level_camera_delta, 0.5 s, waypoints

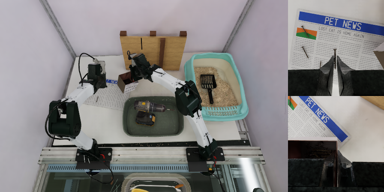R -102 829 634, -56 65 52, 80 25 55, 3. L -288 832 595, -5 69 72, 100 7 0, 5. Camera 949, -3 86 51, 100 3 0

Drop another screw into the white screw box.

R500500500500500500497 L591415501517587510495
